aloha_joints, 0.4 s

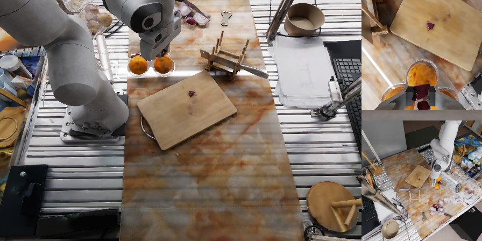R joints 15 -8 36 -170 9 157 123, 220 -204 119, -10 5 -99, -81 58 11, 20. Camera -375 -280 827, 40 1 -92, 0 -100 -1
[0.257, -0.140, 0.637, -2.964, 0.152, 2.745, 2.147, 0.26]

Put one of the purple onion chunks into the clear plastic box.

[0.496, -0.093, 0.771, -2.925, 0.190, 2.676, 1.990, 0.25]
